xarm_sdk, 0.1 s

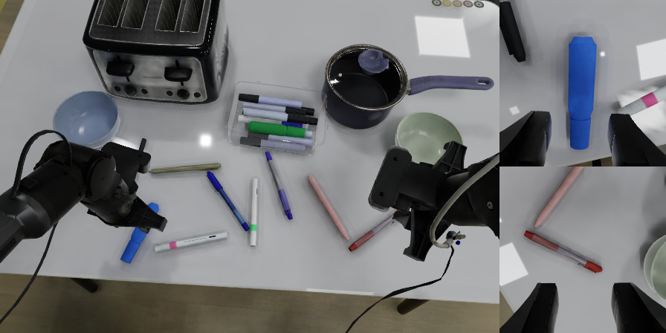R 293 -240 190, 27 3 -96, 89 -39 24, 34. L 290 198 70, 1 0 -100, -34 -94 0, 37. Camera 111 -14 692, 42 1 -91, 3 -100 0
right.set_servo_cartesian([293.2, -239.6, 190.1, 165.8, -7.5, 68.2])
right.set_gripper_position(332)
left.set_servo_cartesian([290.5, 198.3, 70.0, -179.9, -0.8, -19.9])
left.set_gripper_position(357)

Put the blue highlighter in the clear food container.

right.set_servo_cartesian([292.8, -237.7, 182.9, 167.8, -6.9, 68.0])
right.set_gripper_position(337)
left.set_servo_cartesian([288.5, 198.4, 71.6, -180.0, -0.4, -20.0])
left.set_gripper_position(365)
